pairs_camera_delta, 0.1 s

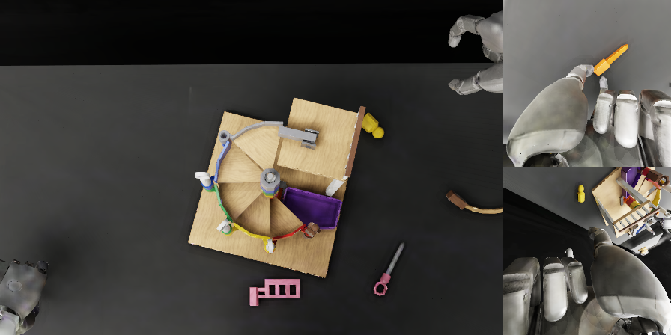R 308 -153 828, -26 17 95, -8 98 -20, 53, tips -55 -63 199, -52 -127 199, -26 -77 96, -8 -80 90, 10 -86 79. L -384 214 984, -26 21 94, -4 -98 20, 23, tips -47 79 193, -44 110 193, -25 79 99, -6 81 93, 14 87 84. Camera 1030, 0 -20 -98

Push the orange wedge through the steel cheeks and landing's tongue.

R: position x=+0 y=+0 z=+0 rotation rx=+0.0 ry=+0.0 rz=-0.1 grip=+1 thumb thumb_x=+0 thumb_y=-1 thumb_z=+0 index index_x=+0 index_y=+0 index_z=+0 ring ring_x=+0 ring_y=+0 ring_z=+0 little little_x=+0 little_y=+0 little_z=+0 | L: position x=-1 y=+1 z=+3 rotation rx=+0.0 ry=-0.1 rz=-0.4 grip=+3 thumb thumb_x=+0 thumb_y=+1 thumb_z=+0 index index_x=+0 index_y=+0 index_z=+0 middle middle_x=+0 middle_y=+0 middle_z=+0
